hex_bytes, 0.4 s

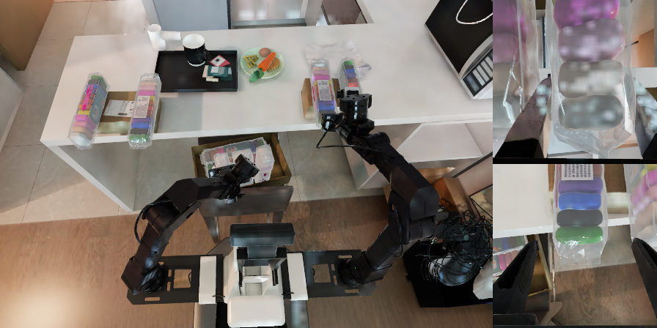R 292 667 537, 1 57 82, 100 0 -1, 83. L -73 858 456, -20 62 76, -97 0 -25, 55. Camera 844, 1 88 48, 100 -1 0

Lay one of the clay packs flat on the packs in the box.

7478189E67FA68480E2568028098047EE7F58016E8
